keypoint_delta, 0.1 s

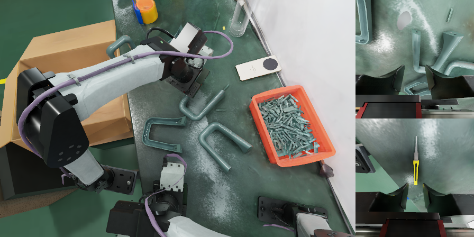R -66 551 -112, 1 99 16, 100 0 -9, 43. L -13 538 277, 26 92 28, 78 -3 -63, 62. Camera 610, -8 95 29, 100 8 0

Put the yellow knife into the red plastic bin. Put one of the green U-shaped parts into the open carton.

R503499500508501502499499502 L505500502498499505497497503
